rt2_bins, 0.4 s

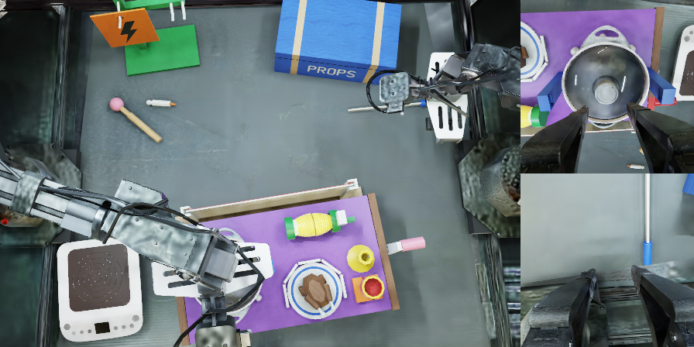R 121 -302 107, 0 -1 -100, 100 -5 0, 35. L -157 74 234, -12 -2 -99, -14 99 0, 39. Camera -163 12 949, 21 1 -98, -2 -100 -1

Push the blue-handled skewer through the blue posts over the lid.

0 152 114 112 128 128 141 109 128 128 128 128 128 128 94
